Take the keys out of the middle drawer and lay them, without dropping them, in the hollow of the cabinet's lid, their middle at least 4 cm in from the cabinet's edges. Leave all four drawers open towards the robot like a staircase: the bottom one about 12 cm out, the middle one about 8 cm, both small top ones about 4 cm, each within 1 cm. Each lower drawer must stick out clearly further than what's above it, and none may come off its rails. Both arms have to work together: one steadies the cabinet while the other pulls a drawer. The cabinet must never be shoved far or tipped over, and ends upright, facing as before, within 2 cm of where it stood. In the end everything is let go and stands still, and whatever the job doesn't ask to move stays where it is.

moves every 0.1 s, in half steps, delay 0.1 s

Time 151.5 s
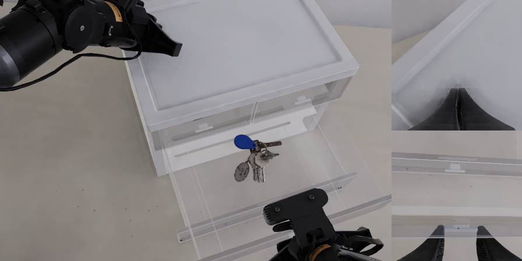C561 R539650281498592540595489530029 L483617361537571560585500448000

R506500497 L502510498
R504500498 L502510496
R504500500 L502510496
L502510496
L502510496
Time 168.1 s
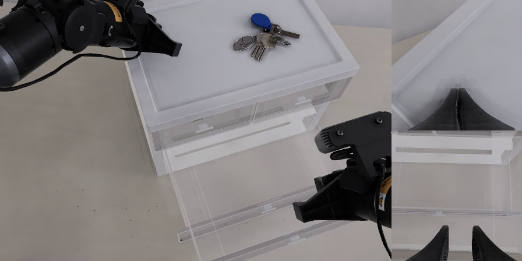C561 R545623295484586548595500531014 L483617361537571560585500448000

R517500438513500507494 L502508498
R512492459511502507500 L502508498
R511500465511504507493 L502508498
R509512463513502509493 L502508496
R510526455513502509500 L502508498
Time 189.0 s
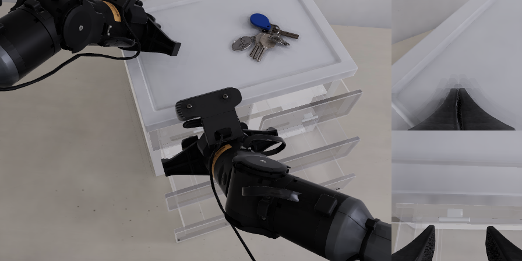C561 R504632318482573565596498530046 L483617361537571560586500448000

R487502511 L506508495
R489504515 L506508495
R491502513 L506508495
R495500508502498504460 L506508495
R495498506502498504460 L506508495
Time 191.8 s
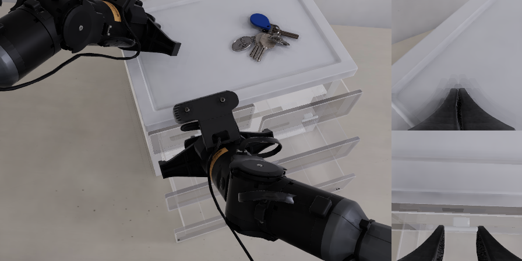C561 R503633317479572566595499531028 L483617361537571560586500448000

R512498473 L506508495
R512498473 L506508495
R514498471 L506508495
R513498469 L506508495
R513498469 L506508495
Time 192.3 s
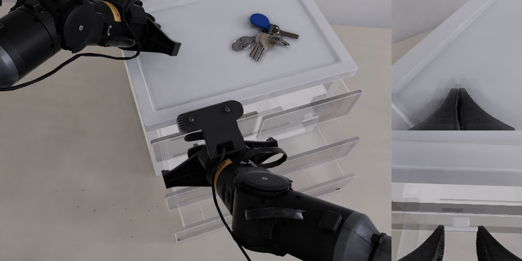C561 R504633314479572566595500531028 L483617361537571560586500448000

R512498475 L506508495
R510498481 L506508495
R509496485 L506508495
R507498485 L506508495
R507498489 L506508495
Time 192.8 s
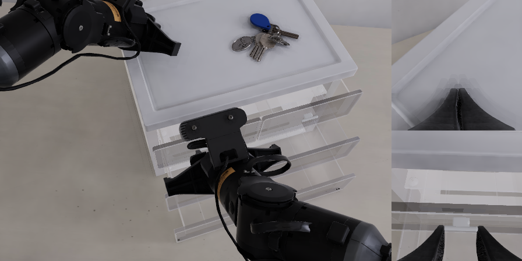C561 R505633311479572566595500531028 L483617361537571560586500448000

R503496494 L506508495
R502496498 L506508495
L506508495
L506508495
L506508495
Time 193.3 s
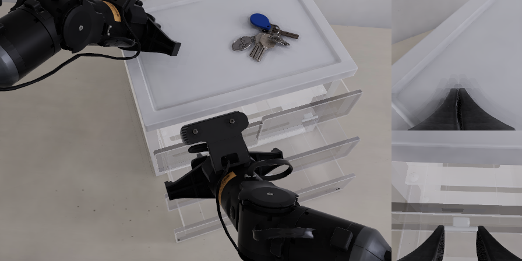C561 R505633310479573566595499530028 L483617361537571560586500448000

L506508495
L506508495
L506508495
L506508495
R500498502500500500519 L506508495
R500498502500500500519 L506508495
R500498502500498500516 L506508495
R502506500 L506508495
R502510500 L506508495
R502510498 L506508495
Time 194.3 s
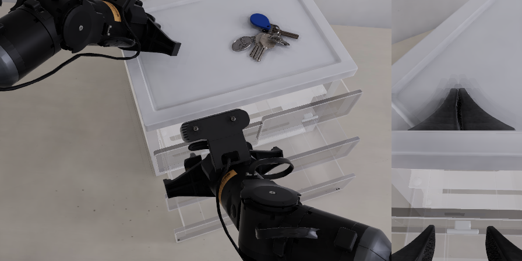C561 R505631310478572566595501530046 L483617361537571560586500448000

R502508498 L506508495
R512500473 L506488495
R520490448 L503466494
R544466452505504506508 L496448480498502500520
R563446468507508515508 L487430467500502500520
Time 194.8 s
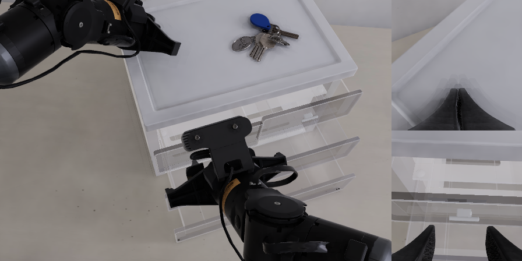C561 R507629305477572566595500532049 L482617360535574557585499448005

R577434483512512523513 L478416452504502498540
R580430491514514527509 L471398442509502493540
R566446494512512521513 L483402463517502490530
R548464498507510515509 L495414486519500488512
R534476499507506509505 L510420505523500486500
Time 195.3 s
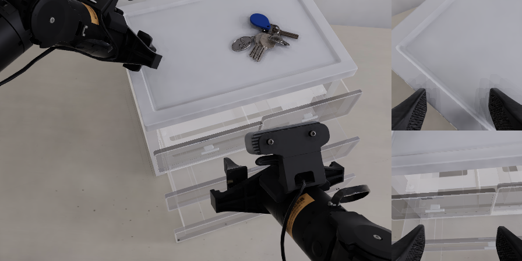C561 R520616302472562573596513525069 L475615349531581550585499448059

R526484500505504508500 L515420513525502486500
R522488500505504506500 L515418513525502486500
R518490500503504506500 L515416515525502486500
R514490499503504506500 L515424515523500486500
R516490501503504506500 L513446513517500490500
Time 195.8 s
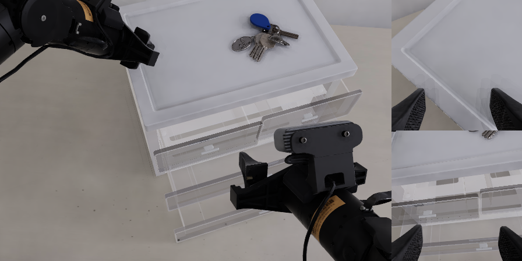C561 R524613302471559576596517523070 L476609350534577554585500448059

R516492501503504506500 L509472507509500493500
R512496501 L506490501
R506500499
hold
hold
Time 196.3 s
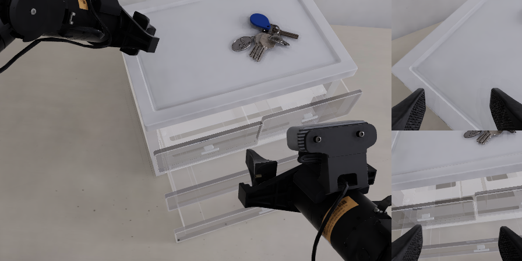C561 R526612302471557577596519522070 L477605351536573558585500448059

hold
hold
hold
hold
hold
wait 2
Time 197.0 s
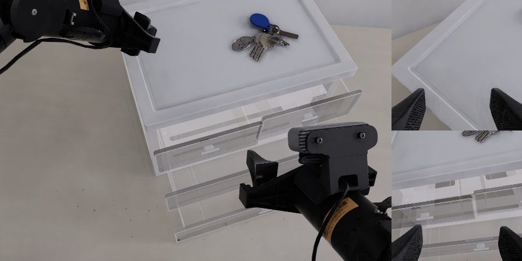C561 R526612302471557577596519522070 L477605351536573558585500448059

hold
hold
hold
hold
hold
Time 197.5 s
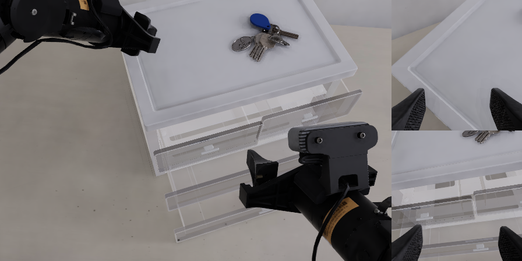C561 R526612302471557577596519522070 L477605351536573558585500448059

done
